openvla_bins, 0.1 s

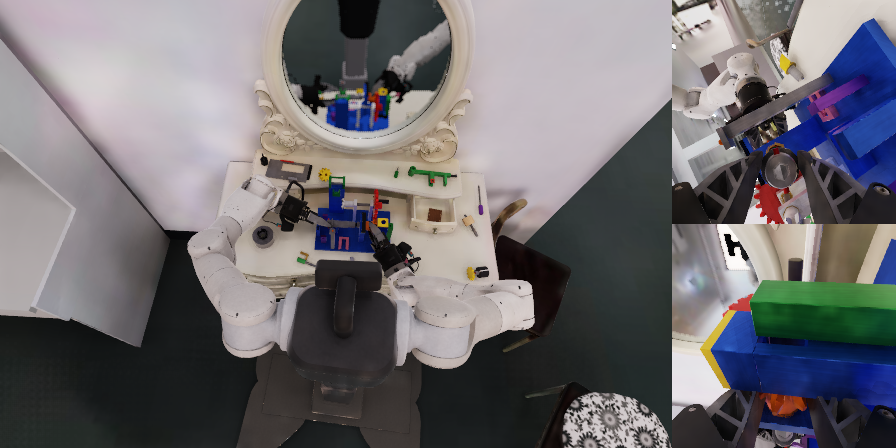R 108 11 1294, -46 -84 30, -2 35 94, 30. L -25 0 1298, 90 43 8, -7 -4 100, 30. Camera 1242, 1 -47 -88

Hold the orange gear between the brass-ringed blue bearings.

128 128 128 128 128 128 0 128 127 127 128 129 128 0
